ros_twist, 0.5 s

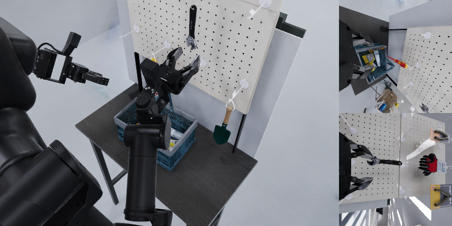R 538 -98 515, 95 7 31, 7 -100 3, 61. L 405 199 329, 72 -36 -59, -17 -92 36, 61. Camera 3 -508 1013, 49 45 -75, 67 -74 0

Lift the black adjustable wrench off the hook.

right_twist: {linear: {x: -0.019, y: 0.030, z: 0.025}, angular: {x: 0.02, y: 0.05, z: -0.05}}
right_gripper: {position: 0.060}
left_twist: {linear: {x: -0.019, y: -0.001, z: 0.002}, angular: {x: -0.10, y: 0.66, z: -0.18}}
left_gripper: {position: 0.060}
